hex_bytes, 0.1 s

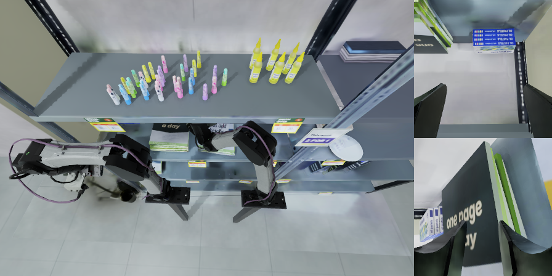R -80 754 573, -23 33 92, 57 81 -15, 36. L -455 622 319, -1 87 49, -100 -2 1, 87. Camera 859, 1 85 53, 100 -1 0

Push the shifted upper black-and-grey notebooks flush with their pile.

7EC8198157FA80180594E800800800800800800000
